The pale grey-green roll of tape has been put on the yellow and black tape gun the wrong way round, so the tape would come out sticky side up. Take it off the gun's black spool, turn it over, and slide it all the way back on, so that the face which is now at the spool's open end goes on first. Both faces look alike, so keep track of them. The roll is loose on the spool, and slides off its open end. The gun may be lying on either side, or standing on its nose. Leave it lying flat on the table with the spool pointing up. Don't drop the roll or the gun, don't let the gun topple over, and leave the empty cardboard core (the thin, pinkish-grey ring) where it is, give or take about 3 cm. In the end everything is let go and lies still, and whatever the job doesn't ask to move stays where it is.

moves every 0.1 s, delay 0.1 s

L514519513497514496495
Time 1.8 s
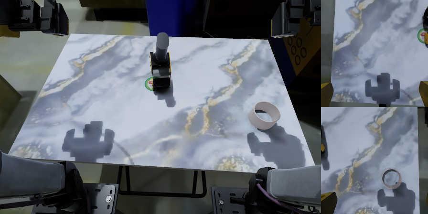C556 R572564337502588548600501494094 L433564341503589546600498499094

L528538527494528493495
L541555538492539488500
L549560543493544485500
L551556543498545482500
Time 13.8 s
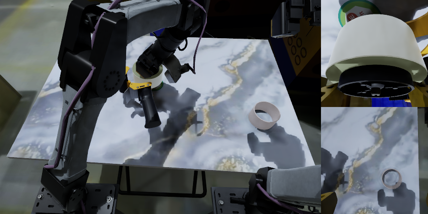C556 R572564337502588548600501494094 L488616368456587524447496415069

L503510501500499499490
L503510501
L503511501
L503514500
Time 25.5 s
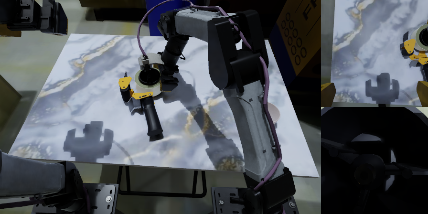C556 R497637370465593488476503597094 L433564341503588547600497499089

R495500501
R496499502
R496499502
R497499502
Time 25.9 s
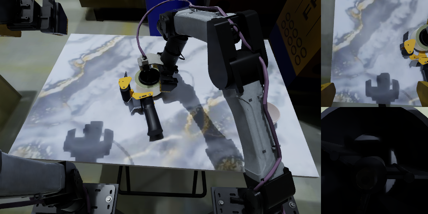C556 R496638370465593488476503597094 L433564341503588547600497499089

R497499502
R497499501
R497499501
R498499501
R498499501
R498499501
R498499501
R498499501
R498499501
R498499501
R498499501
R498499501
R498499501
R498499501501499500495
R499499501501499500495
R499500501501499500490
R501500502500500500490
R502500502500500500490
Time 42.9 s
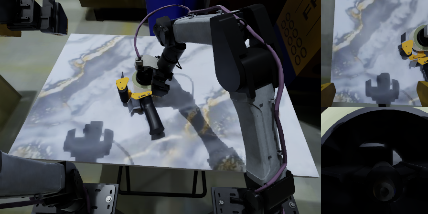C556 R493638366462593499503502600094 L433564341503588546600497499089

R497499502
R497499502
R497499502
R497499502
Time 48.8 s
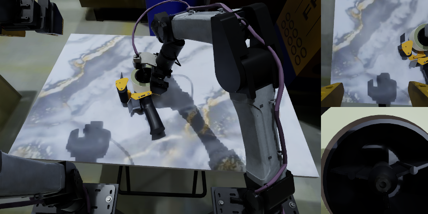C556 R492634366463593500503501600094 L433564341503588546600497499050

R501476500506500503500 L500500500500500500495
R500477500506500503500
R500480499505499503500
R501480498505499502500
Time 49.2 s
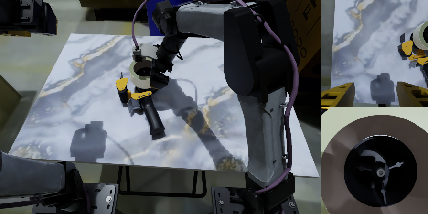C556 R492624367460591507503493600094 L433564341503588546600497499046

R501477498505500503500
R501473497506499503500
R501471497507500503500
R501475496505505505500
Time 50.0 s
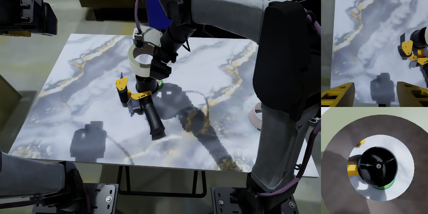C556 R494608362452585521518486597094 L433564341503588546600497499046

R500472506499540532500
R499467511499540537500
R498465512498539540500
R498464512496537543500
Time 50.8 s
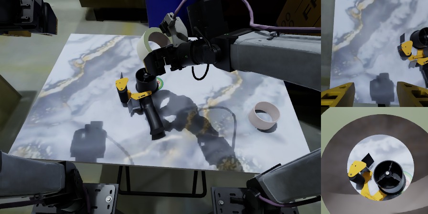C556 R498596356434553553574532559094 L435564341505589546600494500046

R502452509495522552500 L563489531503491460500
R503450507494518553500 L575485538500490451500
R504448506494515554500 L579482539496489447500
R505446504494511555500 L581480540490490445500
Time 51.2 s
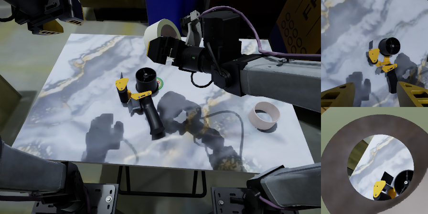C556 R499588356428530563561570537093 L454564351534582546590458509046

R506445502495508556500 L582478539485492445500
R508444499495504557500 L582476538480495446500
R510443497495501557500 L582475536475498448500
R509451498498499546500 L581473535470501450500
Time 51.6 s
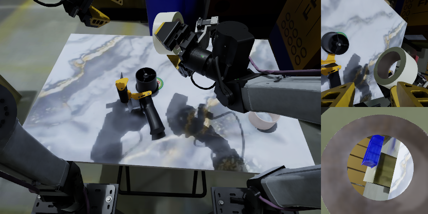C556 R501578355425502567522595522093 L477562363567565536559424527046

R508462499500498534500 L580473533467504452500
R506473500503499522500 L556476520476504465500
R506483500504501513500 L531480507485504477500
R505490501504502508500 L512481498493502487500
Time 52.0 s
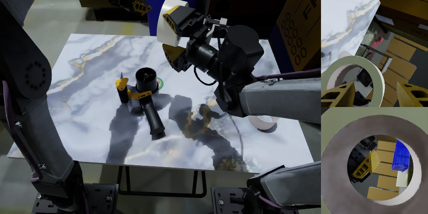C556 R501570354426485565497598519093 L497561372587546519532419548046

R505496502504502505500 L504481498498502491500
R504497503504503504500 L503487499500502494500
R504498503504503503500 L502490499500502495500
R504498503504503503500 L501493500500501497500
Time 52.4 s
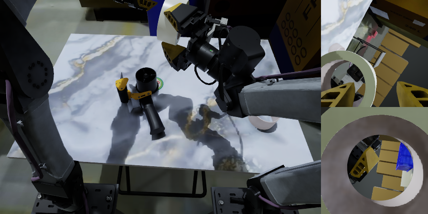C556 R501570354426484565494598519093 L498557371590541518528418550046

R504494502504503503500 L500497500
R504491501505502502500
R503491500504502502500
R502494500503501501500 L500502501
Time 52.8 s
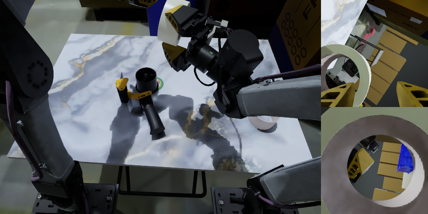C556 R502569355427480566493597521093 L498555371590539517526417549046

R501498500 L500502501
L500502501
R499502500 L500502501
R499503501
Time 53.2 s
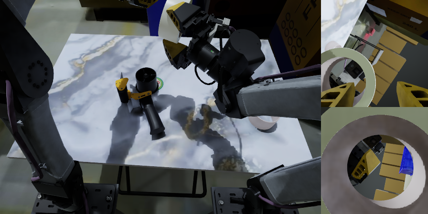C556 R503568355428478566492597523093 L498556371590539517526417549046

R499503501
R499503500
R499502500
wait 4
L506503496500503499500
L512505492500505499500
L513506492500505499500
L515507491500506498500
L515508491499506498500
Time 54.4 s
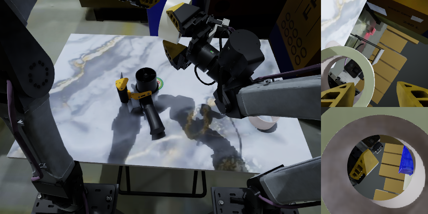C556 R502569355428479566492597522093 L500556371591539515528417549046

L514506491500506498500
L512504492500505498500
L512504493500505498490
L512505493499505498490
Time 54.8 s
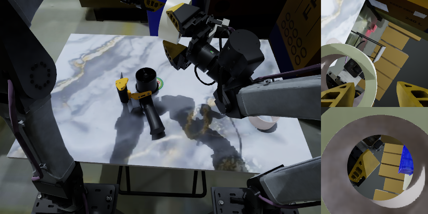C556 R502569355428479566493597522093 L503557369591539513529417548041

L513504493499505498495
L512505493499505498500
L509504495500504498500
L507504496500503498500
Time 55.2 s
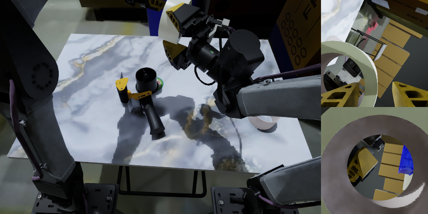C556 R502569355428479566493597522093 L505557368592538510530417547036

L505504496
L505504496499503499500
L504502495
L504502495
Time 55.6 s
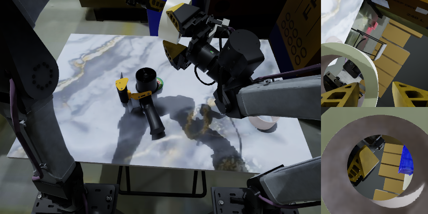C556 R502569355428479566493597522093 L505558368592538510530417546036

L504501495
L503501496
L501502498
L500502499
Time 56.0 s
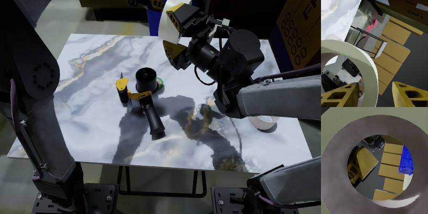C556 R502569355428479566493597522093 L507558367592537508530416546036

L499502500
L499502500
L499502500
L499502501
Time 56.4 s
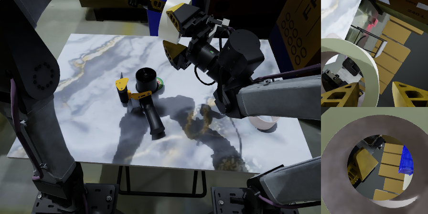C556 R502569355428479566493597522093 L507558367592537507530416546036

hold
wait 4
L500501499
L500502499
L499502499500499500463
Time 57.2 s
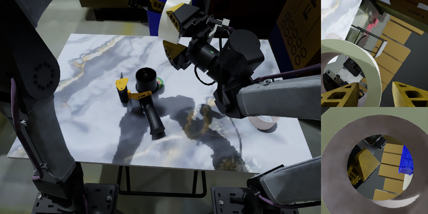C556 R502569355428479566493597522093 L506559367592538507530417547036

L499498499501499500463
L499496499502499500484
R502498501501501500505 L499496497500499500485
R502498501 L499496497500499500485
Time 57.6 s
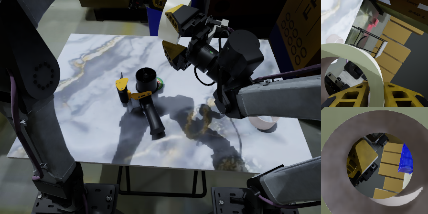C556 R502570354427480565493597522091 L506560368592537507530417546015

R502498501 L499495497
R501497501 L499495497
R501497501 L499495497
R501497501 L499495497
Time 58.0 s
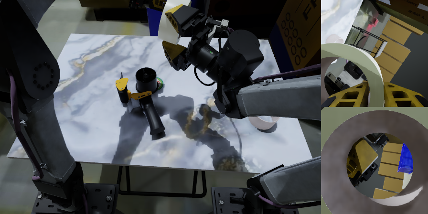C556 R502570354427480565493597522091 L506560368592537508530417546015

R501498501 L499496497
R502498501 L499496498
R501499502 L499497498
R501500502 L499499499
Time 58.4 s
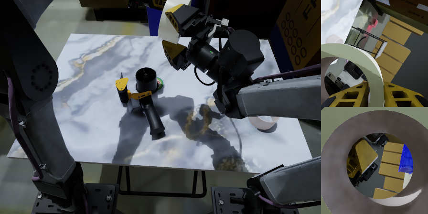C556 R502569354427479565493597523091 L506559367592537508530416546015

R502500502
R501500502
R501500502
R501500502 L500499498
R501500502
R501500502
R501500502
R501500502
R501500502
R501500502
R501501502
R501501501
R501502501
R501501501
R501502501
R501501501
R501502501
R501501501
R501501501499501500514
R501501501
R501502501
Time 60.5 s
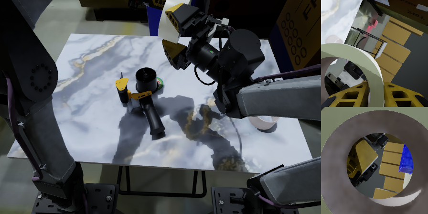C556 R502569354427479565493597523094 L506559367592538509530417547015

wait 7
R500503491499498501500
R499506483
R510509475
R520511470500501500500 L500499502
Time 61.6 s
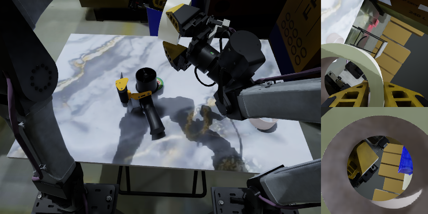C556 R503569352429479567493597523094 L507560365592538506531418549015

R530512470500502499500 L499501509509500503490
R534512470500503497500 L499504515515500507490
R529510475499503492500 L496518521523500516490
R521511478497503488500 L495531527528500524490
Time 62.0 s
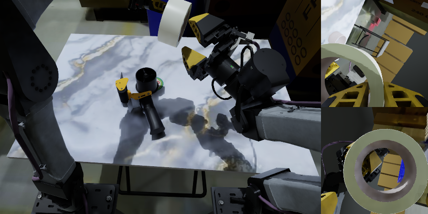C556 R519568346439476576495596527094 L506560366591541508534417543015

R512515484493503481500 L492551529529502531490
R509524490489504477500 L490564529528505535490
R510528494486505473500 L485574526524508538490
R511526496485506471500 L479583524520509541490
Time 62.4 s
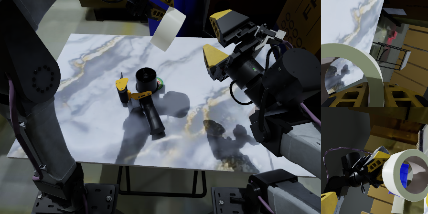C556 R527565343448484584513596526094 L504571369577561517558421520015

R514524495484505468500 L474586519517512543490
R516525494482505466500 L471583514516515543490
R520526493480504463500 L468577511514518543490
R522527491477503462500 L466572508513520543490
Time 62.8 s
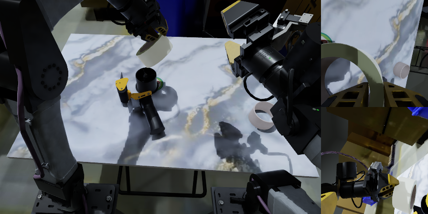C556 R537562343461505592543589513094 L498592369553583516584446501015

R525526489474500460500 L473553510510515532490
R527525487472498458500 L481536511507509522490
R529525487468493457500 L488522514506504513490
R530529485463490457500 L492517513504502509490
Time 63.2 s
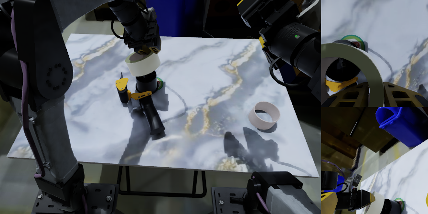C556 R551558343482533593575565491094 L492601368537592516593465487015

R532528483459485459500 L495516512503501508490
R532525479457481461500 L496516512503500507490
R532522476455475466500 L497514511503500506490
R531521474452472470500 L498508509502500503490
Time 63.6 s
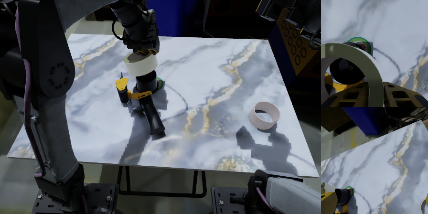C556 R568559344503568573595521477094 L491604370532593517594470486015

R514519475463475482500 L499503505
R495521477474480493500 L500501502
R482522478484485502500
R480515486490488506500
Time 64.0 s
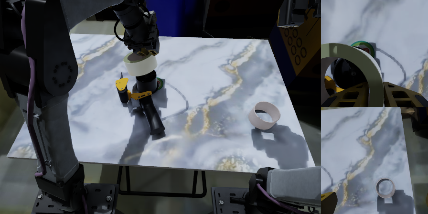C556 R576561339511585552599495487094 L491605371531593518595472485015

R480510493494491507500
R480508496496492508500
R483507498498494508500
R485505501499495507500
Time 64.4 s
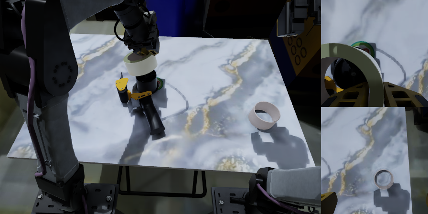C556 R575563337508587548599496491094 L491605371531593518595472485015

R488504502500496506500
R491503502500497505500
R495503501500498503500
R498502501
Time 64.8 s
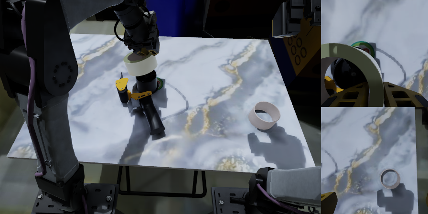C556 R572564337502588548600501494094 L491605371531593518595472485015

hold
hold
R501499501
R501499501
R501499501
R502499501
R501499501
R501499501
R501499501
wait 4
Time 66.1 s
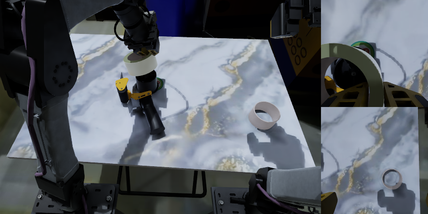C556 R572564337502588548600501494094 L491605371531593518595472485015

hold
L501502501
L502505503
L503506503
L503507504
L503507504
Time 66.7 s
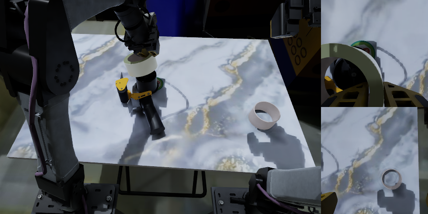C556 R572564337502588548600501494094 L491607372530594516595472485015

L502506503
L502509502
L501513500
L501514498
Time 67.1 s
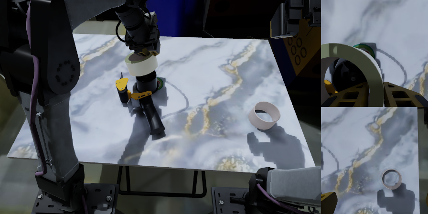C556 R572564337502588548600501494094 L492607373531593518595471485015

L501514497
L501513498
L502512497
L503511496
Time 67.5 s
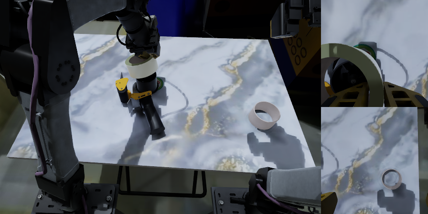C556 R572564337502588548600501494094 L492609373531593518595472485015

L505509494
L506507492
L505506493
L504505493501500501490
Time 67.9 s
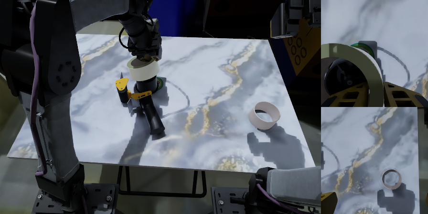C556 R572564337502588548600501494094 L494612371531594517595471485015

L503504494502499502490
L503506494504499503490
L504506494505500503490
L503502494504500502490
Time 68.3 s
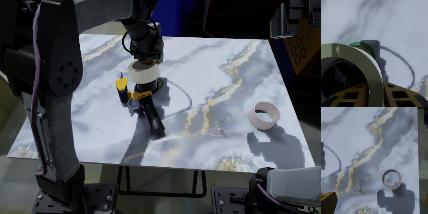C556 R572564337502588548600501494094 L494615370527594518596475485015

L503498494505500502490
L503497494506500502490
L503497495506500501490
L503499495506500502490
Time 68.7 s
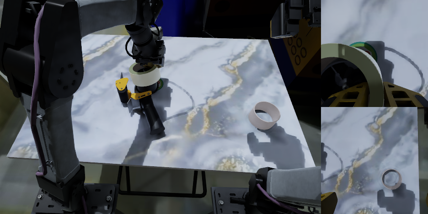C556 R572564337502588548600501494094 L495617370524595521596479483015

L503500495507500503490
L503502495507500503490
L503503495507500504490
L503503496507499503490
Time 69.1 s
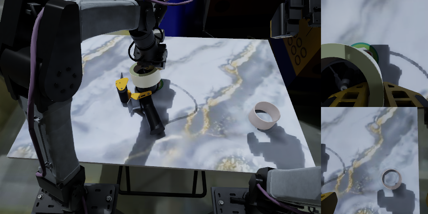C556 R572564337502588548600501494094 L495619369520595525597484482015

L502503496506499503490
L502504497506499502490
L502505497506500502490
L501505497506500502490
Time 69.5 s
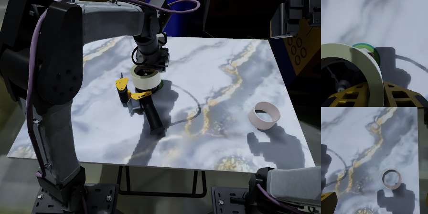C556 R572564337502588548600501494094 L496621368516594529598489482015

L501505497505500502490
L500500500500500500490
L500500500500500500490
hold
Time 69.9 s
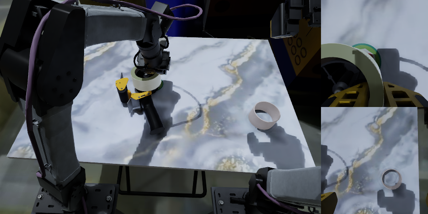C556 R572564337502588548600501494094 L496622368514594531598491481015

hold
L500499500500500500514
L500499500500500500510
L500499500500500500508
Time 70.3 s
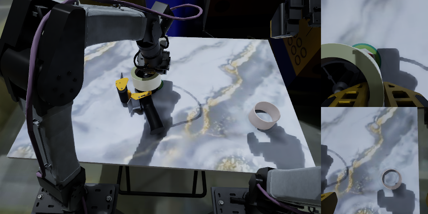C556 R572564337502588548600501494094 L496622368515594531598491481026

L500501498
L499502498
L499502498
L499502498
